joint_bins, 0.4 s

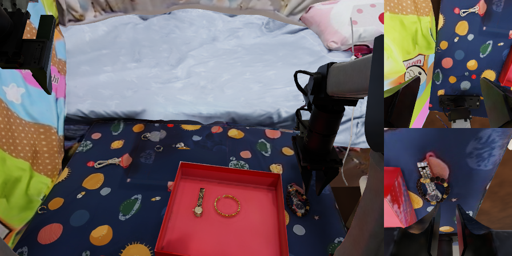R joints -8 100 68 -58 1 -2, 266 -275 48, -1 -3 -100, -11 -99 3, 22. L joints 11 84 111 -87 5 11, 273 276 312, 50 2 -86, -1 -100 -3, 87. Camera -160 2 549, 79 -2 -61, -2 -100 0

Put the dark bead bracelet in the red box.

128 129 126 131 128 128 64 128 128 128 128 128 128 255
